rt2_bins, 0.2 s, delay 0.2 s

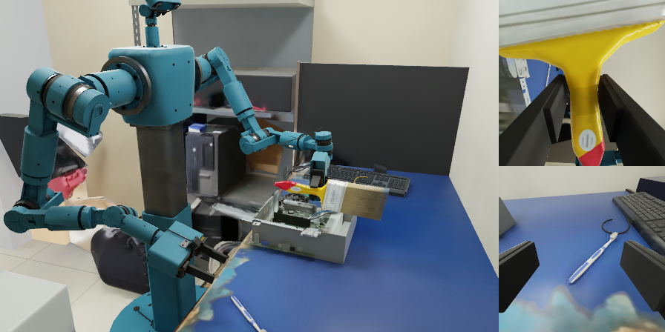R 393 -404 103, 94 5 -33, 3 -100 -6, 72. L 566 -56 195, 6 -100 -4, 0 -4 100, 27. Camera 753 -1146 671, -32 88 -34, 94 34 0

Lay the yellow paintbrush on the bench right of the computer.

0 150 157 148 150 107 149 0 128 128 128 128 127 128 255
